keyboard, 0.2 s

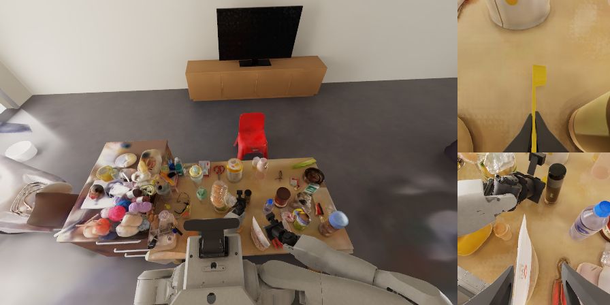R 204 1091 355, -35 71 62, 87 0 49, 45. L 54 1345 641, 0 63 77, 100 3 -2, 2. Camera 1395, -1 77 64, 100 2 0

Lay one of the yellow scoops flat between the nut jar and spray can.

L> a1 x2
